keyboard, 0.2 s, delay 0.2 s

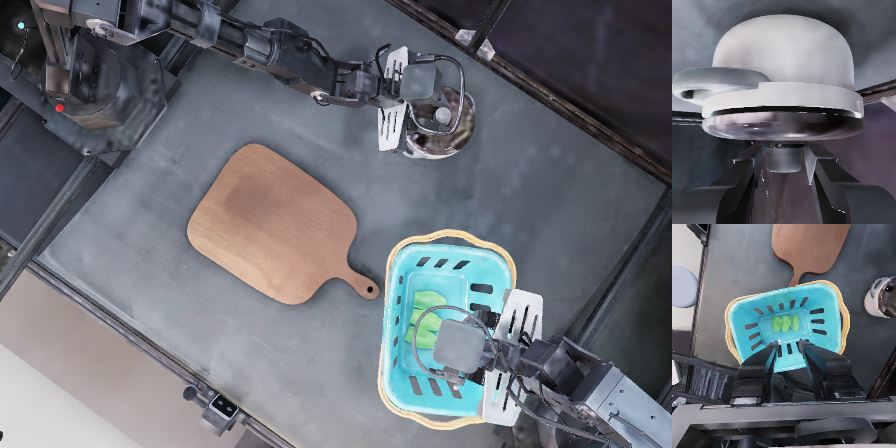R 170 709 -92, -34 93 11, 27 -1 96, 29. L 166 826 240, 87 49 -10, 11 0 99, 32. Camera 912, 0 100 8, 100 0 0

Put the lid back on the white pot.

L> x10
